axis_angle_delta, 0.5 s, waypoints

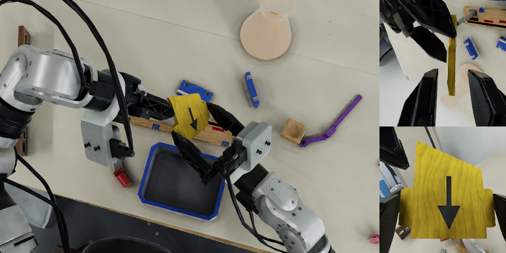R 288 -10 223, 54 84 5, 79 -48 -38, 73. L 282 37 269, 15 -62 -77, 17 78 -60, 23. Camera 102 -44 918, 25 6 -97, 22 -98 0

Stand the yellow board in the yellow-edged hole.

right position: 0.0 0.0 0.0; rotation: 0.59 0.81 0.01 0.1; gripper: 3.2
left position: 0.8 -2.4 -2.7; rotation: 0.72 0.04 -0.69 0.7; gripper: 2.3
